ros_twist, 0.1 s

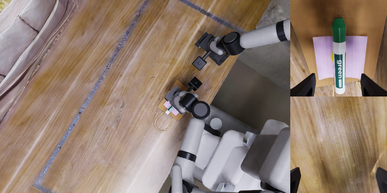R 364 -278 78, 0 0 -100, 97 -22 0, 88. L 381 -30 67, 2 0 -100, -97 24 -2, 52. Camera 435 149 1375, 6 -10 -99, -87 -50 0

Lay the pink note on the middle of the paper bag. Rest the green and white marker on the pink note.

right_twist: {linear: {x: 0.000, y: 0.000, z: 0.000}, angular: {x: 0.00, y: 0.00, z: 0.00}}
right_gripper: {position: 0.089}
left_twist: {linear: {x: -0.005, y: 0.005, z: 0.049}, angular: {x: 0.00, y: 0.00, z: 0.00}}
left_gripper: {position: 0.068}
